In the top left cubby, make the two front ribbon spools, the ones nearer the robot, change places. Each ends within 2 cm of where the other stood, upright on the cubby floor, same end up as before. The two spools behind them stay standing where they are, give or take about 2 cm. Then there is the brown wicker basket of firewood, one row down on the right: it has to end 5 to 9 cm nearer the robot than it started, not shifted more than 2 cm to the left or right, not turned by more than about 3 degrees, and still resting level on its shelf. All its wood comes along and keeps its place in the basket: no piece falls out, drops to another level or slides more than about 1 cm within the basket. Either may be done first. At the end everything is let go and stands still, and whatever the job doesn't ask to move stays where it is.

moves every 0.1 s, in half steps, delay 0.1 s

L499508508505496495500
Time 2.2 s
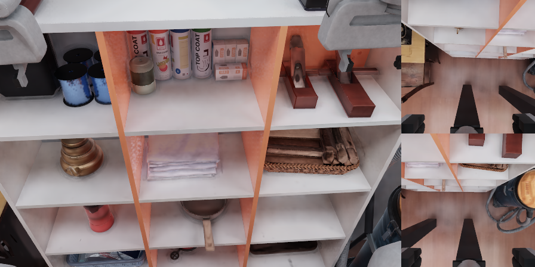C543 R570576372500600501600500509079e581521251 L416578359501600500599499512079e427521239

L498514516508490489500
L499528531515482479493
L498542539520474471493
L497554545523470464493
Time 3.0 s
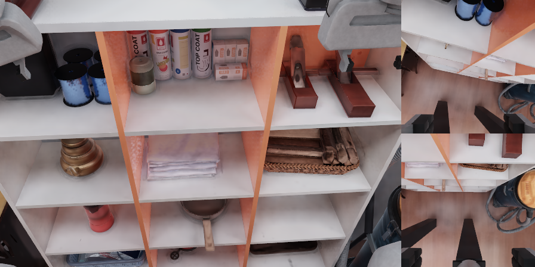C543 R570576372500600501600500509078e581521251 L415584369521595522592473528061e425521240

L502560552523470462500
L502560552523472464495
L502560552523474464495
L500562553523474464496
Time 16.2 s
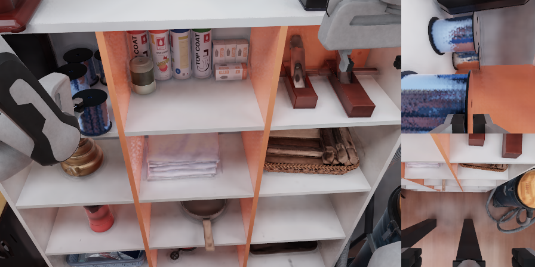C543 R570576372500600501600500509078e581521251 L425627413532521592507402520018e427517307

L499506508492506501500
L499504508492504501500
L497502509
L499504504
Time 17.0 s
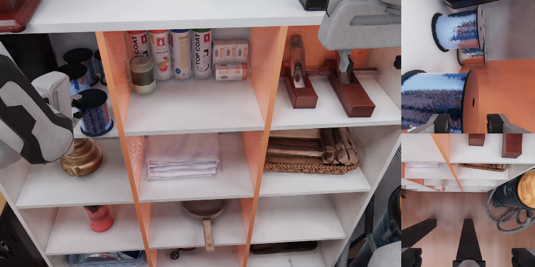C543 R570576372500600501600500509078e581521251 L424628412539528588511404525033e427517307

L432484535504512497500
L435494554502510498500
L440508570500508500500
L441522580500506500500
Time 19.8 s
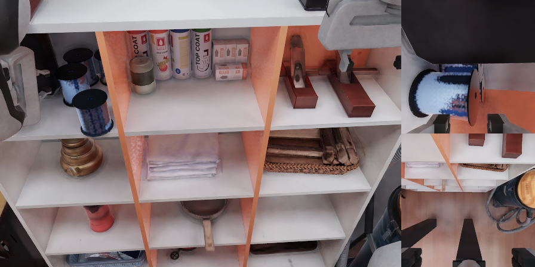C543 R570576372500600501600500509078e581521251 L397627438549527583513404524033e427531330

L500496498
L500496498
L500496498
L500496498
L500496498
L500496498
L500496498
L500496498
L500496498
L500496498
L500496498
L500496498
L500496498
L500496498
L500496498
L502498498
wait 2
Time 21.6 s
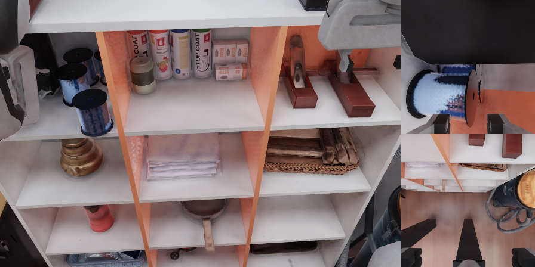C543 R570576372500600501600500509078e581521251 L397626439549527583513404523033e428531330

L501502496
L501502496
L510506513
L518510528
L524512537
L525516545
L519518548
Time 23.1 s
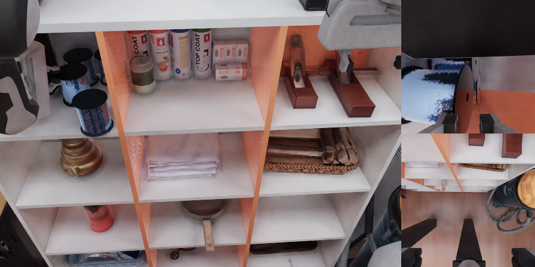C543 R570576372500600501600500509078e581521251 L402626444549526584512403523020e430532331

L498520516
L497514509498500500491
L496506503500500498491
L496496499
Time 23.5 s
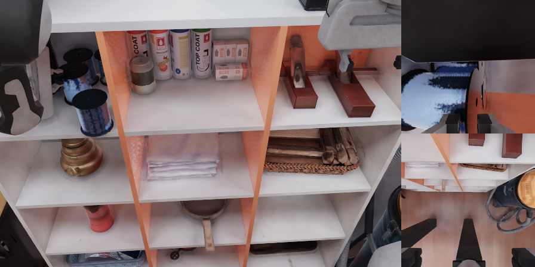C543 R570576372500600501600500509078e581521251 L402629447548527583514404524010e431535335

L495492497502500498505
L497490496
L501492494
L503492495
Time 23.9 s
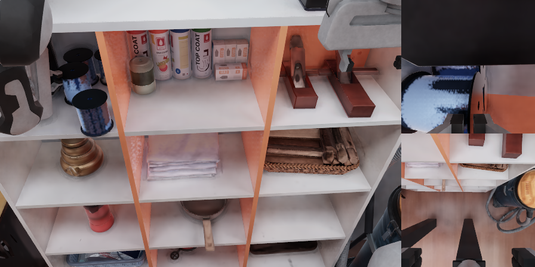C543 R570576372500600501600500509078e581521251 L401629447548527583514404524008e431535335

L505492495502502498492
L503492493502502500492
L503494493
L501494494
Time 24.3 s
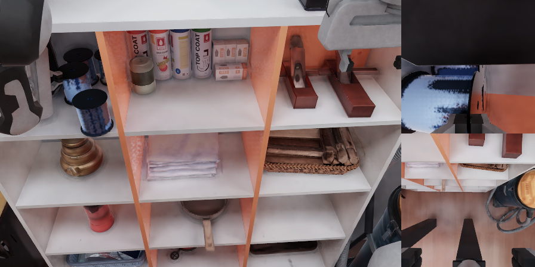C543 R570576372500600501600500509078e581521251 L402629447549527583513404523003e430535335

L501494494
L501486492507500495497
L501476492515500492497
L498470490522500486497
L496466488526498486497
L496476488521496491498
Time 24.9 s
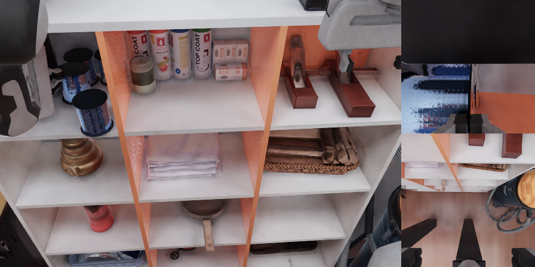C543 R570576372500600501600500509078e581521251 L402626447551519584508402517003e429535335

L498486490514496496498
L501490492508496501498
L503492493506496501498
L503492493506496501498
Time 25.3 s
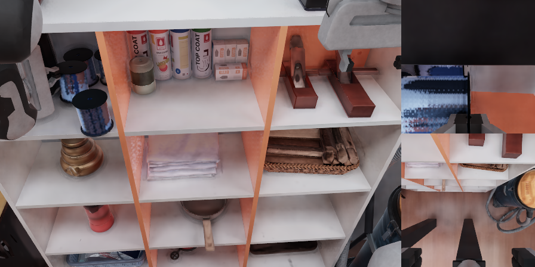C543 R570576372500600501600500509078e581521251 L401625446551513585505401512003e428535335

L501494494
L501496494
L501498496
hold
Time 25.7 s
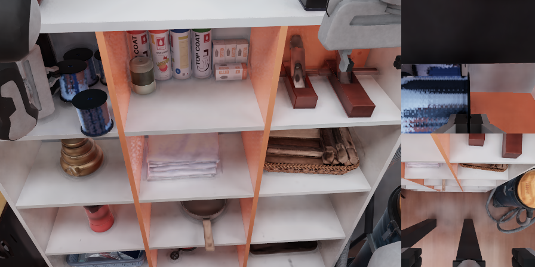C543 R570576372500600501600500509078e581521251 L401624446550511586505401510003e428535335

hold
hold
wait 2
L524500500498504500498
L547500501498508500498
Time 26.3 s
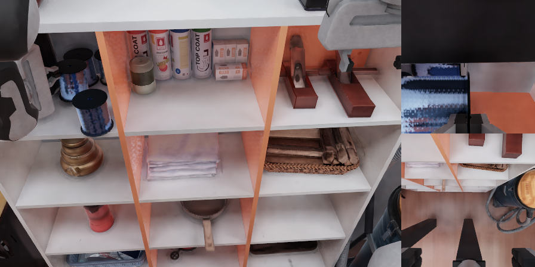C543 R570576372500600501600500509078e581521251 L401624446550510586505401509003e428534334

L569500504498510500498
L583500503498512502498
L585500511498512502498
L582502518498510502498
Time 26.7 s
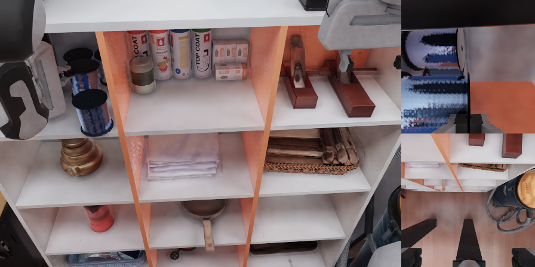C543 R570576372500600501600500509078e581521251 L412624446555510583505400509003e430534334

L564506521495508505498
L548510523491506507498
L524514523486502512498
L507516519482502513498
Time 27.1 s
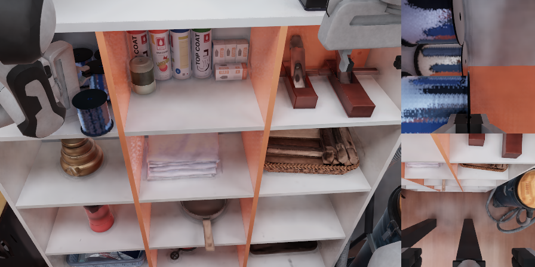C543 R570576372500600501600500509078e581521251 L422624447558511580506401509003e433534333

L500518516482502513498
L500518512480504513498
L500514512481504511498
L500514510485504508498
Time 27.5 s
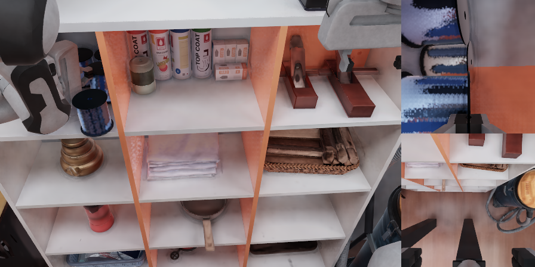C543 R570576372500600501600500509078e581521251 L423626448557518580511402514003e434534333

L499516508487504506531
L499516508489506506531
L499516508489506506525
L499514508489504506500
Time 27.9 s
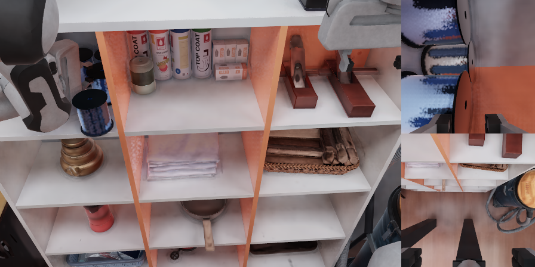C543 R570576372500600501600500509078e581521251 L423626448557520580512402516032e434533332

L496512511490502503500
L496510511494502503500
L497510509
L480506487496504503500
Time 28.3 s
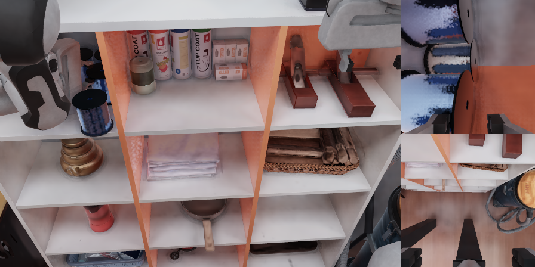C543 R570576372500600501600500509078e581521251 L423626449557524579514403519034e435533332

L464502465496508503500
L456496440498506500500
L455490418
L460486397501502496500e453448444
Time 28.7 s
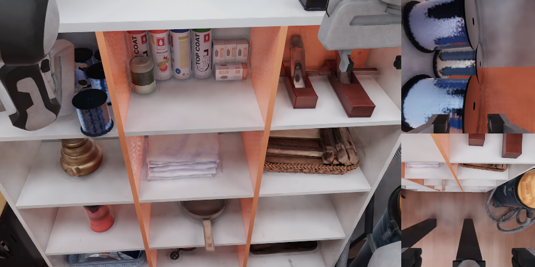C543 R570576372500600501600500509078e581521251 L418628446559528576518404522034e434533332

L479480412503502495500e457450444
L489472403507500495500
L500468395509498495500
L504472380509496495500
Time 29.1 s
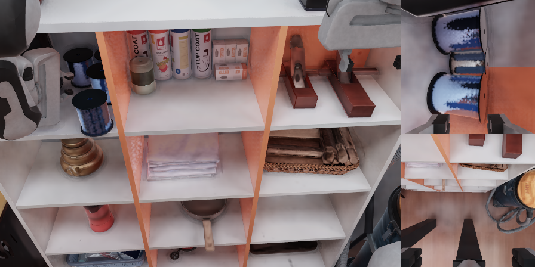C543 R570576372500600501600500509078e581521251 L412629438558531575518405525034e431530329

L507476398509496495500
L515476399510498497500
L524478405510498497500
L529480409508500499500
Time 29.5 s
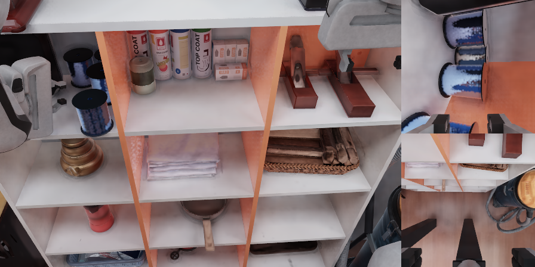C543 R570576372500600501600500509078e581521251 L411628427557530576516405525034e428525322

L531480414508500499500
L531478424508500499500
L527478441508500499500
L526480447508500499500
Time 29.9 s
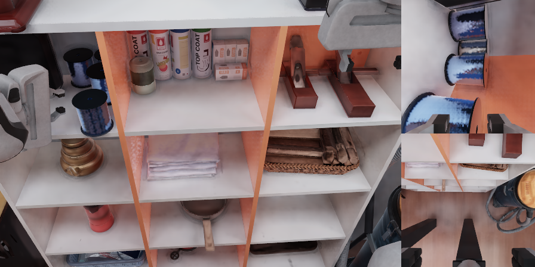C543 R570576372500600501600500509078e581521251 L413628418557529577516404525034e425521317

L525482452508500499500
L523482452508500501500
L523482454508500501500
L523482454508500501500
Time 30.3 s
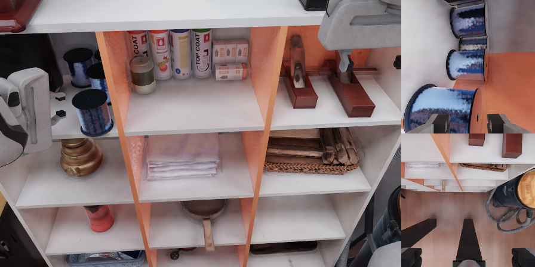C543 R570576372500600501600500509078e581521251 L414628414557529577515404525034e424520314

L525480454508500499500
L524480458508500499500
L521480462508500499500
L518480469508500501500
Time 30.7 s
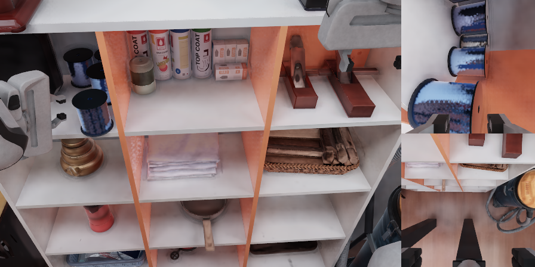C543 R570576372500600501600500509078e581521251 L415628412557529577515404525034e424519311

L516482471508500501500
L516482473508502501500
L516482473508502501500
L514482476508500499500
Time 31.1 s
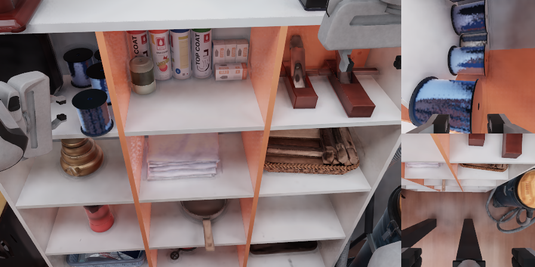C543 R570576372500600501600500509078e581521251 L416628410557529577516404525034e423518310

L511482482506500499500
L507484491
L502490500
L499496504
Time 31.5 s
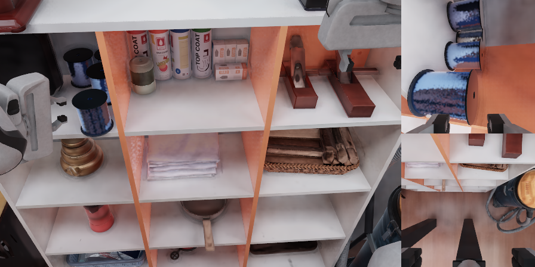C543 R570576372500600501600500509078e581521251 L418626407557527577516404522034e421517306

L499504506
L497506507
L497508507
L497508507
L497508507
L497508507
L499508506
L499508506
L499506506
L499506506
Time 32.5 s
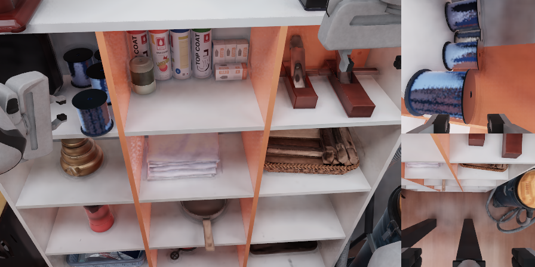C543 R570576372500600501600500509078e581521251 L418625407557526578516404521034e421516305

L499504506
L499502506
L501500504
hold
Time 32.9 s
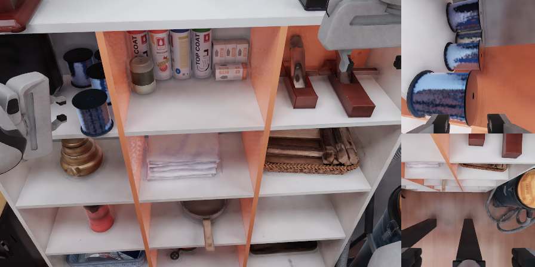C543 R570576372500600501600500509078e581521251 L417626408557527577516404522034e421516306

hold
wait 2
L512504514
L524512527
L527514534
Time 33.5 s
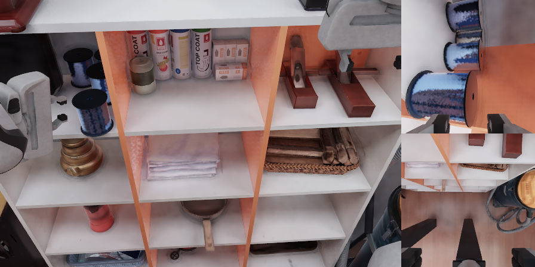C543 R570576372500600501600500509078e581521251 L418626408557527578516404522034e422517307

L528518536
L521516533
L517514530
L508508523
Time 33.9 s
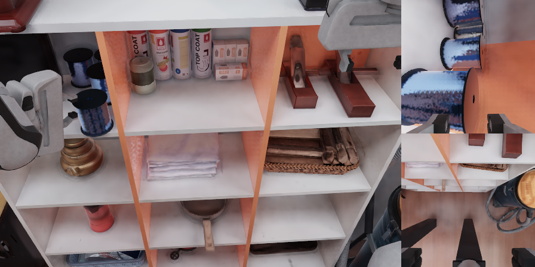C543 R570576372500600501600500509078e581521251 L423628413557527577517404522034e425518311

L502504514500498498488
L497500509499498496488
L497498505
L497496505501498496505
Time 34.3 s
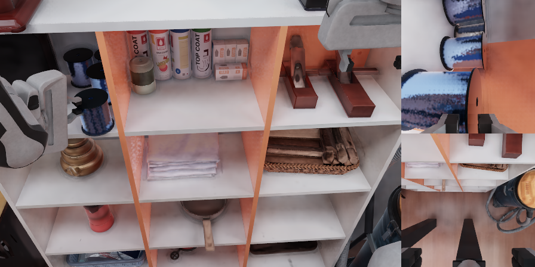C543 R570576372500600501600500509078e581521251 L424629415558528577517404522018e426519313

L497496505
L496498503
L496500503
L496500501500498498491
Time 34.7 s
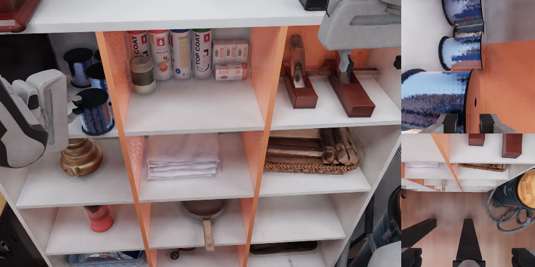C543 R570576372500600501600500509078e581521251 L424629415557527577516404521020e426519313

L496500501500498500491
L496500501
L496498501500500500506
hold
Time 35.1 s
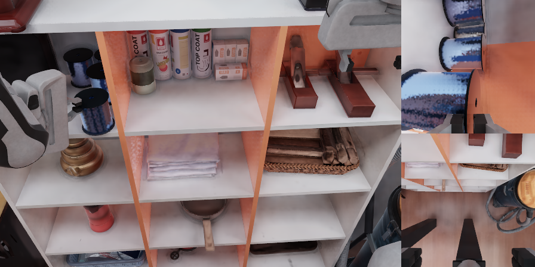C543 R570576372500600501600500509078e581521251 L424629415557526578515404522009e426520313

hold
hold
L500500498500500500492
L500500498500500500492
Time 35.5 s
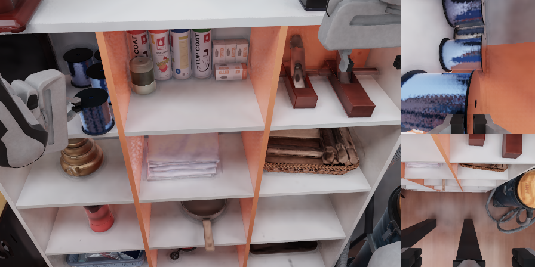C543 R570576372500600501600500509078e581521251 L423629415557526578515404522006e426520313

hold
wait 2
L500490498507500495497
L499482496515500490497
L497474494520500485497
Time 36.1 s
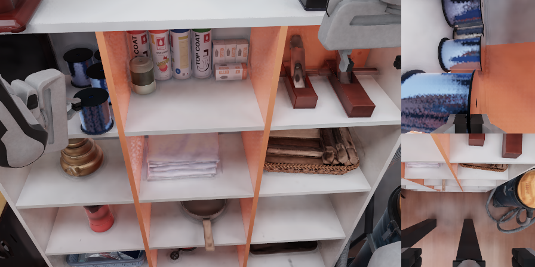C543 R570576372500600501600500509078e581521251 L423628415557525578514403520003e426520314

L497472490524500484497
L496482488519498489498
L498490488514498496498
L502494490508498499498
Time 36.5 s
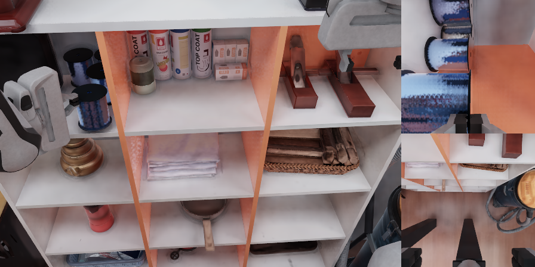C543 R570576372500600501600500509078e581521251 L423625416560514579506401513003e425520315

L505494491508498501498
L505494491506498501498
L505496491506498501498
L505496491
